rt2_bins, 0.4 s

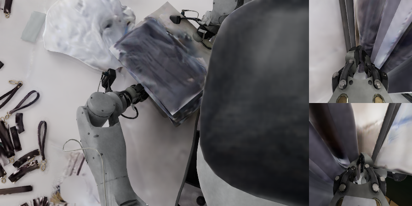R 210 -312 100, 40 57 -72, -41 -60 -69, 0. L 314 -158 97, -38 -60 -71, -37 -60 71, 0. Camera 217 62 944, 6 -21 -98, -96 -27 0

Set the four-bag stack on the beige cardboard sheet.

0 126 123 124 127 128 125 255 126 121 123 128 128 125 255
